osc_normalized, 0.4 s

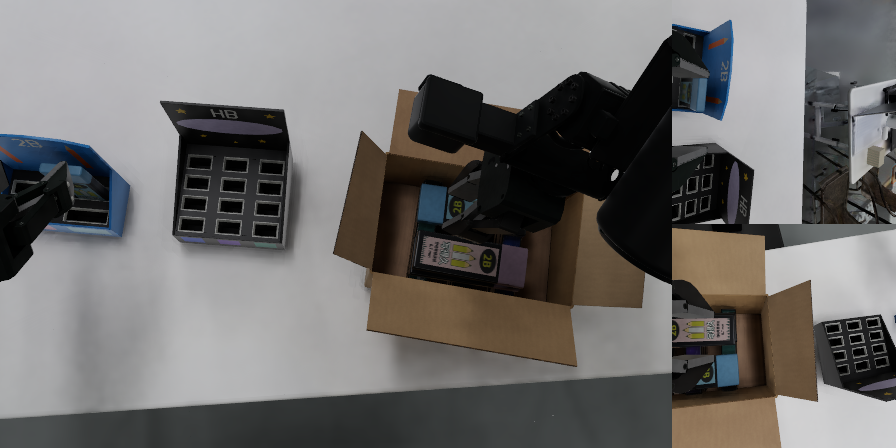R 493 -101 179, -4 34 -94, 97 -21 -12, 32. L 513 307 218, 72 -13 -68, -7 -99 12, 59. Camera 326 28 803, 24 -1 -97, 0 -100 0

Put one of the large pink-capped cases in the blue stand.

[-0.058, -0.090, -0.146, -0.028, 0.066, 0.045, -0.01, 0.000, -0.003, 0.006, -0.001, -0.004, -0.004, -0.12]
